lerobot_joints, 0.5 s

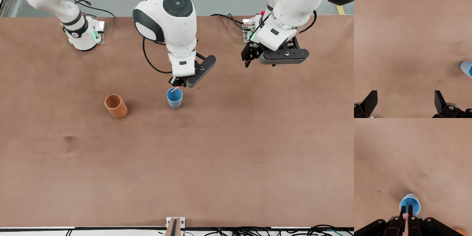R joints 35 34 22 -69 -11 104 8, 461 48 310, 2 8 -100, 75 -66 -3, 8. L joints -16 -12 -10 -115 -2 102 -26, 442 308 398, 0 0 -100, 2 -100 0, 89. Camera 872 27 1026, -35 -1 -94, 0 100 -1
{"right_j1.pos": 34.9, "right_j2.pos": 33.8, "right_j3.pos": 22.3, "right_j4.pos": -68.6, "right_j5.pos": -10.8, "right_j6.pos": 104.4, "right_j7.pos": 8.0, "right_grip.pos": 9, "left_j1.pos": -16.3, "left_j2.pos": -12.4, "left_j3.pos": -10.2, "left_j4.pos": -114.7, "left_j5.pos": -1.9, "left_j6.pos": 101.8, "left_j7.pos": -26.4, "left_grip.pos": 100}

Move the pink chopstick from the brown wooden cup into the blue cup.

{"right_j1.pos": 38.1, "right_j2.pos": 37.2, "right_j3.pos": 21.2, "right_j4.pos": -63.4, "right_j5.pos": -13.5, "right_j6.pos": 102.6, "right_j7.pos": 11.1, "right_grip.pos": 0, "left_j1.pos": -16.3, "left_j2.pos": -12.4, "left_j3.pos": -10.2, "left_j4.pos": -114.7, "left_j5.pos": -1.9, "left_j6.pos": 101.8, "left_j7.pos": -26.4, "left_grip.pos": 100}
